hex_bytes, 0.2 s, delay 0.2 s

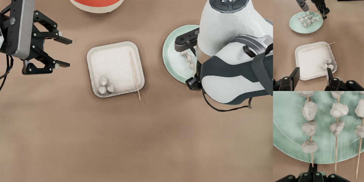R 241 834 166, 13 96 -27, 90 0 43, 3. L -133 682 218, 70 71 -3, -5 1 -100, 52. Camera 858, 5 98 19, 100 -5 0

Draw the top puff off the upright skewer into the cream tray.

7DF800793800800800FFB800800800800800800693
